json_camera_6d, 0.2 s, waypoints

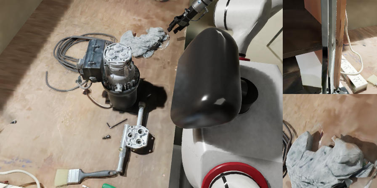R 151 -305 975, -60 46 66, 73 -2 68, 38. L -127 389 310, -67 -8 74, 57 -69 44, 63. Camera 736, 0 -54 -84
{"right": {"position": [0.151, -0.305, 0.975], "rotation": [-0.328, -0.887, 0.325, 0.731, -0.021, 0.682], "gripper": 0.038}, "left": {"position": [-0.127, 0.389, 0.310], "rotation": [-0.474, -0.717, -0.512, 0.568, -0.693, 0.445], "gripper": 0.063}}

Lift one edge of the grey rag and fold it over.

{"right": {"position": [0.136, -0.315, 1.005], "rotation": [-0.305, -0.901, 0.309, 0.719, -0.005, 0.695], "gripper": 0.037}, "left": {"position": [-0.127, 0.389, 0.310], "rotation": [-0.474, -0.717, -0.512, 0.568, -0.693, 0.445], "gripper": 0.063}}
